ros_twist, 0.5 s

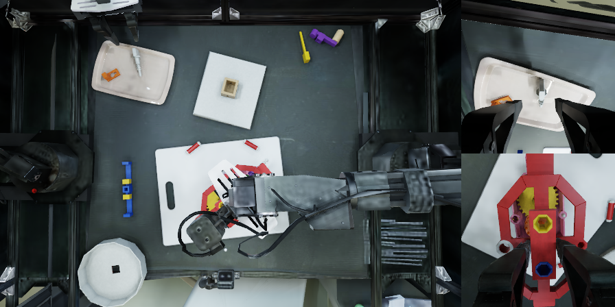R -67 -18 172, -18 20 -96, 78 63 -1, 28. L 338 264 70, -31 -5 -95, 14 -99 1, 42. Camera 15 -8 701, 3 -1 -100, 0 -100 1

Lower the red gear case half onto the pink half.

right_twist: {linear: {x: -0.005, y: 0.005, z: -0.015}, angular: {x: 0.00, y: 0.00, z: 0.05}}
right_gripper: {position: 0.000}
left_twist: {linear: {x: 0.000, y: 0.000, z: 0.000}, angular: {x: 0.00, y: 0.00, z: 0.00}}
left_gripper: {position: 0.043}
